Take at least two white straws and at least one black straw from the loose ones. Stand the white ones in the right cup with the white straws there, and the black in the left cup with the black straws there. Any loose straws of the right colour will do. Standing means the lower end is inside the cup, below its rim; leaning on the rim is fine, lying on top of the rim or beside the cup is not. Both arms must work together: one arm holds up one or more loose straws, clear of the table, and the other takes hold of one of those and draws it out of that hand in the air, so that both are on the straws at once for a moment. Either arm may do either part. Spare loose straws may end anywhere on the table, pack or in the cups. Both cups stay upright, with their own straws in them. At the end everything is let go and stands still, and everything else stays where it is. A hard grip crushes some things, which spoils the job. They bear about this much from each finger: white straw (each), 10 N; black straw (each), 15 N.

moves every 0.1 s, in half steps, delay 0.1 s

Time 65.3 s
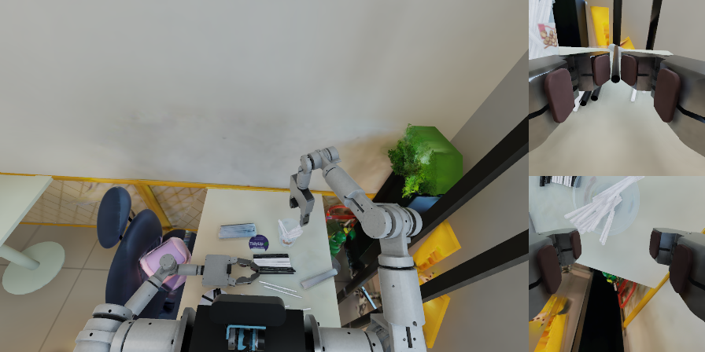C550 R556769409508599510465493593101e588643329 L506817350599512501501499400020e364787277

L507456499483512499500e510496549
L504450495480516500500e512492559
L503446495477518502500e515488567
L499442493475520506500e517484572
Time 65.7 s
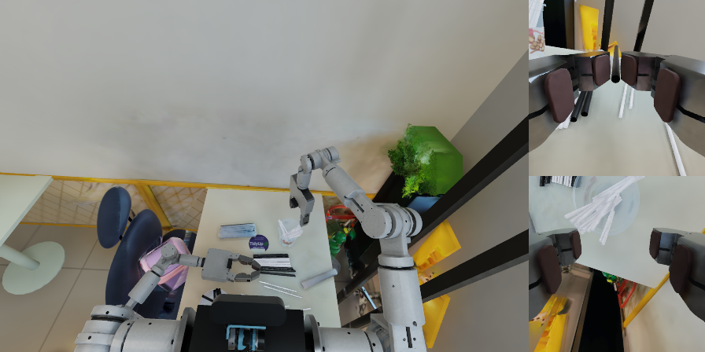C550 R556769409508599510465493593101e588643329 L507808349599511488490484402020e366786288

L495438491474522508500e517480577
L490434489473522510500e518474579
L483434485473522514500e517468581
L475434484474524519500e518462584
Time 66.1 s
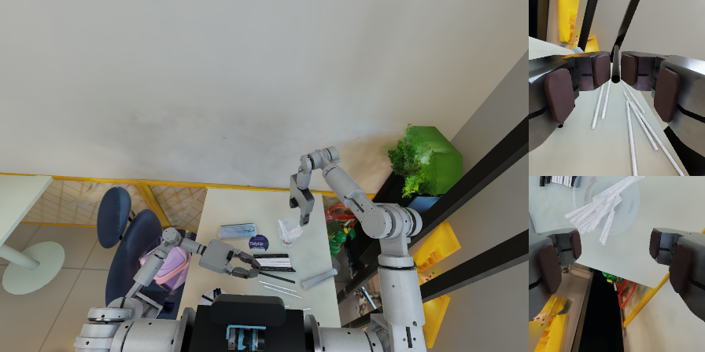C550 R556769409508599510465493593101e588643329 L505795345594513470477462410020e370781304

L467436485474524523500e522456585
L461436484474522527500e523450584
L455438483477520531500e520446580
L447442486479520534500e521440578
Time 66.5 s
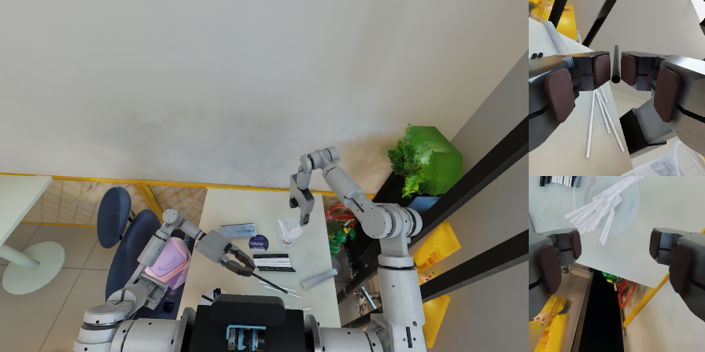C550 R556769409508599510465493593101e588643329 L497783340584522450472439426020e374772321

L440444487480518537500e521434576
L436446490482516538500e520432569
L431450492486514540500e518428564
L429450495489510541500e517428559
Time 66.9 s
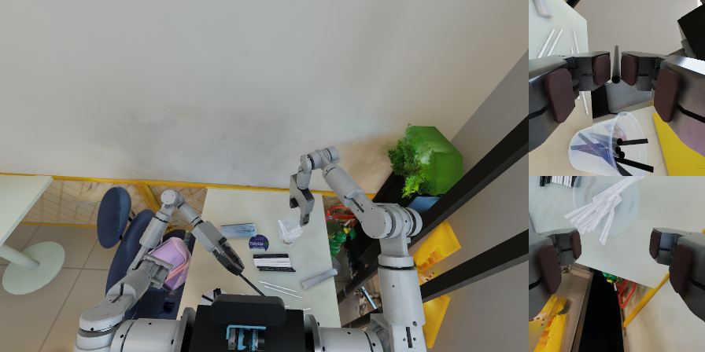C550 R556769409508599510465493593101e588643329 L484772337568535436484422440020e378759336

L428454497493508543500e517428552
L428456499494506541500e518428546
L429458504497504539500e516430541
L433462506498502537500e514434535
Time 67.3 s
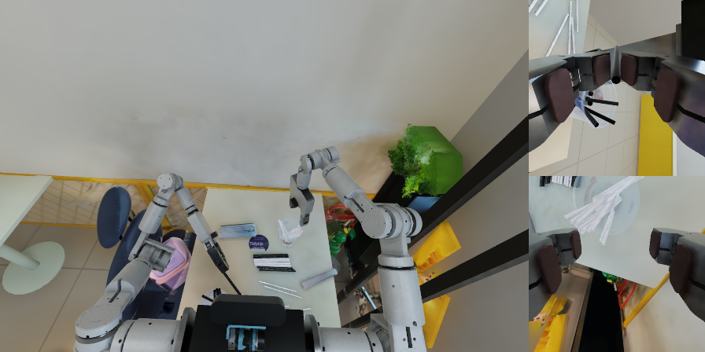C550 R556769409508599510465493593101e588643329 L468764336551550430507416446020e382744347

L439466507500502533500e513438528
L446470508502500529500e511446523
L455472507503500526500e511454519
L462478506501500521500e509462513
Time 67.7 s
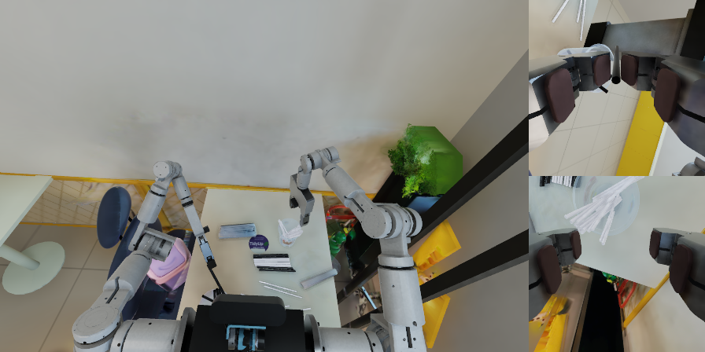C550 R556769409508599510465493593101e588643329 L455757337537561430527420446020e384733352

L473484505502498514500e505474509
L486490502501498507500e502486505
L495496502e501494503
hold
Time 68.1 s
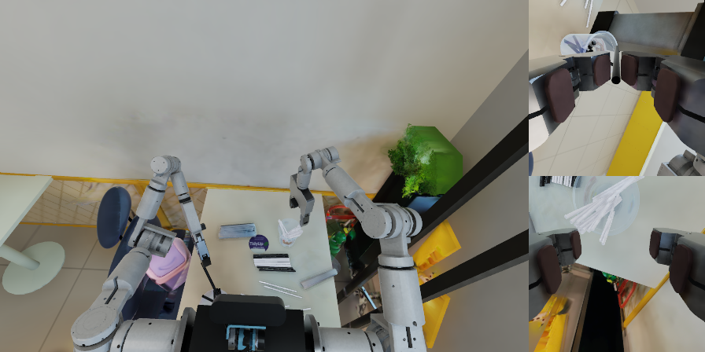C550 R556769409508599510465493593101e588643329 L450754338532564430535424446020e385728354

hold
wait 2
L512506499501504507500
L521512497503508512500
L526512497504508515500
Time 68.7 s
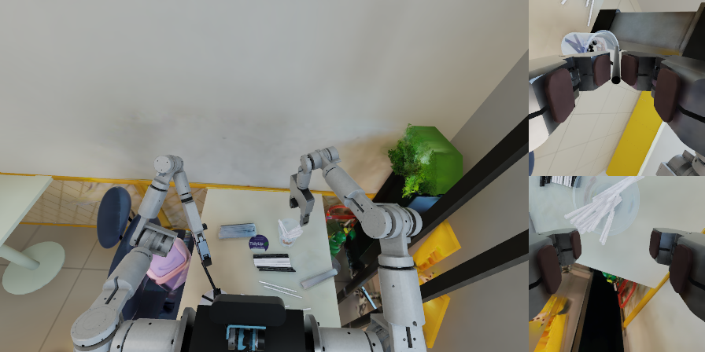C550 R556769409508599510465493593101e588643329 L451755337529565430536425445020e388726355

L525514499504508515500
L516508499503504508500
L515508496503504508500
L520514496503506512500
